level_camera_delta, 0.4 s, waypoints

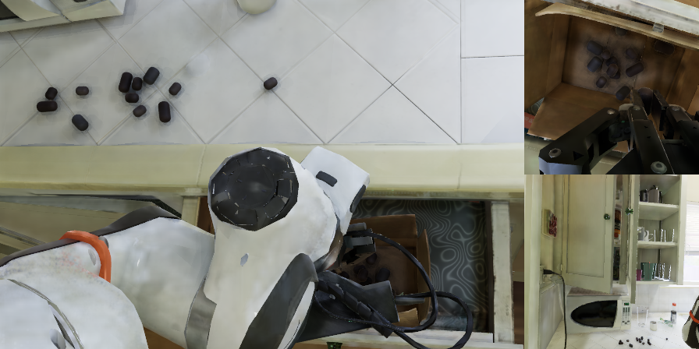R -124 782 141, 1 100 0, -99 1 -17, 15. Camera 711, -25 92 31, 97 26 0

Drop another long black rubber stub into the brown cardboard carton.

R500500500499499500485
